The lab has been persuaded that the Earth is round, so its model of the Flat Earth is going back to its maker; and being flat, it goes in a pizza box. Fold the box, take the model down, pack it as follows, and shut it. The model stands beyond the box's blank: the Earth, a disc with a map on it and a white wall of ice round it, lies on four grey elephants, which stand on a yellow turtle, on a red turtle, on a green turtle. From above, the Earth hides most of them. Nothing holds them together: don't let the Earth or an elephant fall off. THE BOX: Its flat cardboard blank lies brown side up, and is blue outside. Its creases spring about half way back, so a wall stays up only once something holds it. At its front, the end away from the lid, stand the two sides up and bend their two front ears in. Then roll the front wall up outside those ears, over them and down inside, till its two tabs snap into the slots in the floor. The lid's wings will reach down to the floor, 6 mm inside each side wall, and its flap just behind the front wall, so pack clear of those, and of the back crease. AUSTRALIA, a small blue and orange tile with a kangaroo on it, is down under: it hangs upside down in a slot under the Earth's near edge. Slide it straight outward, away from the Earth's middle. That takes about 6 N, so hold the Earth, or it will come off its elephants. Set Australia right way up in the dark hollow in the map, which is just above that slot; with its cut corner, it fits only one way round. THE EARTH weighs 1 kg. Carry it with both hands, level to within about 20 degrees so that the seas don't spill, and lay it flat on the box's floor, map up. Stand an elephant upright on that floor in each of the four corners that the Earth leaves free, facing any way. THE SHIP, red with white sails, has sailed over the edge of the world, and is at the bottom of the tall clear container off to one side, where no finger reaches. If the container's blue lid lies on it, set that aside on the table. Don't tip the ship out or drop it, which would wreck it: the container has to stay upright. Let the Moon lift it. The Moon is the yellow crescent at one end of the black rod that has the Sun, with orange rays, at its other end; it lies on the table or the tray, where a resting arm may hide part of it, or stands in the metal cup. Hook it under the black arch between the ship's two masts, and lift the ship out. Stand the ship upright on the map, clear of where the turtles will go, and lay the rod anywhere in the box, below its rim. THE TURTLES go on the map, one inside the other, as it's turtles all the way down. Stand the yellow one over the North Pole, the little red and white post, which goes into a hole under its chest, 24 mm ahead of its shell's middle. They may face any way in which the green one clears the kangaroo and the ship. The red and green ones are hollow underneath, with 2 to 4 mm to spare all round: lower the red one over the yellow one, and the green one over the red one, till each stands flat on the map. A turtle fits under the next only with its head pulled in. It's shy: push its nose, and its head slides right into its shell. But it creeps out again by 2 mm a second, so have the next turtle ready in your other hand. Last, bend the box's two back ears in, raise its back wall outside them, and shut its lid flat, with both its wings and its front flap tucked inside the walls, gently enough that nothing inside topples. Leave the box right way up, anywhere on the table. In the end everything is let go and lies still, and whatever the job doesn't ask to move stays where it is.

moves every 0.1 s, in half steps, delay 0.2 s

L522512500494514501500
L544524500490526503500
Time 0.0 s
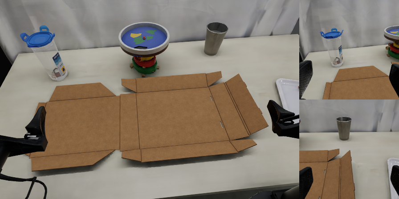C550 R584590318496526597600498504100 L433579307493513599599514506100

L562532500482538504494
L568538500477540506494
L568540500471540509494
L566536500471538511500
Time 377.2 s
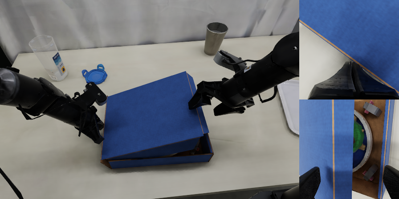C550 R534605323450585514586550508081 L463629325530592524561501421000

R508556505
R514556503
R516556503
R514554505
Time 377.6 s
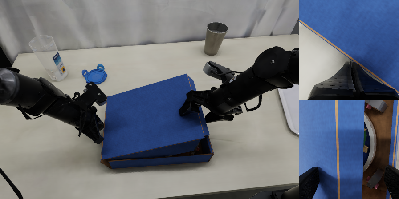C550 R531613323450586513587550506083 L463629325530592524561501421000

R514552505
R512550505
R512548503
R500500500500500500500 L500500500
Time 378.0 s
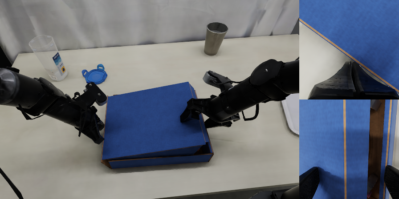C550 R532619324449585513586551506083 L463629325530592524561501421000

R500500500500500500500
R500496502
R496494502
R498496500
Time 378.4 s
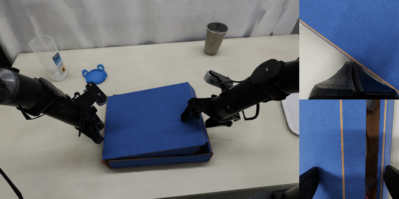C550 R533620324449585513586551505083 L463629325530592524561501421000

hold
hold
hold
hold
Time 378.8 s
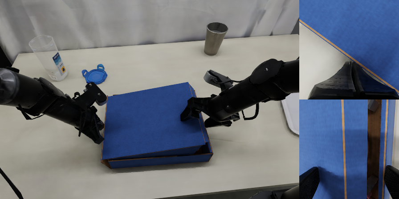C550 R533620324449585513586551504083 L463629325530592524561501421000

R502494504504500498500
R505492507506500497500 L502500500
R505492507504500496500
R503494506
R503506506
R504514504
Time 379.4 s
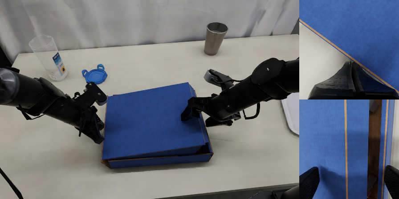C550 R533619324450585514586550505083 L463629325530592524562500421000

R504522502
R506532503
R508536501
R510538499
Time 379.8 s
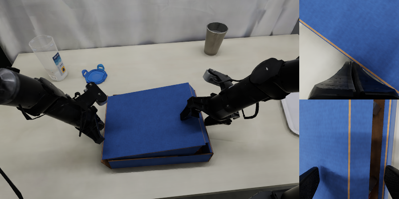C550 R532619325449585515586550508083 L463629325530592524562501421000

R500500500500500500500
R500500500500500500500
R500494498
R500494500
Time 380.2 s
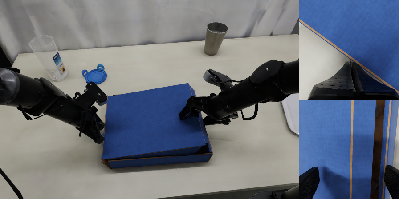C550 R532619326448584516585552508083 L464629325530592524562501421000

R500494500
hold
hold
hold
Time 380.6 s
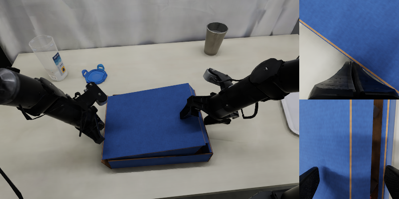C550 R532619326449584516586551507083 L464629325530592524562501421000

hold
R504500496
R510502495498500500500
R513504493
R519506492496500498500
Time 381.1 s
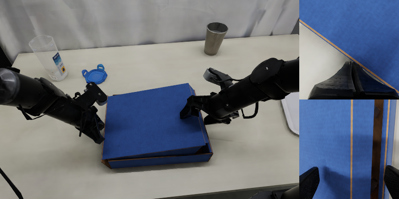C550 R532619326449584516586551507083 L464629325530592524562501421000

R523508490
R525508490496500496500
R519508490
R513508491
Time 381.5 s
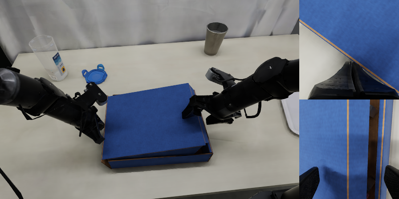C550 R535618326449585515586551507083 L464629325530592524562501421000

R509508493
R509508495
R507508495
R507512495
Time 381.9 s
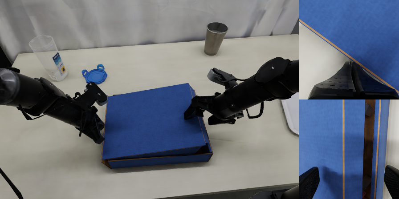C550 R535618325449585515586550507083 L464629325530592524562501421000

R507518495
R504518496
R502520500
R502524502
